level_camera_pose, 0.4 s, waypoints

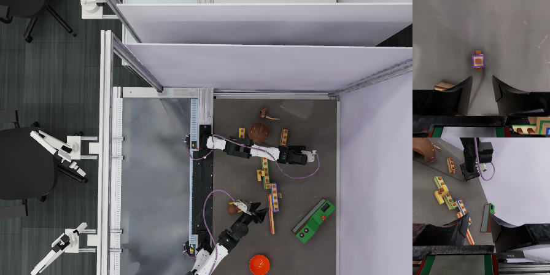R 238 1744 -308, 68 25 69, 61 -71 -35, 51. L 458 1955 -52, 64 76 5, 5 3 -100, 48. Camera 2009, -3 100 2, 100 3 0
R559936173568525569561429465051 L614989237564576505505503400048

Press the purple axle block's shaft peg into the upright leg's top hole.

R558934178583507555548440436052 L618989239570571507511500401049
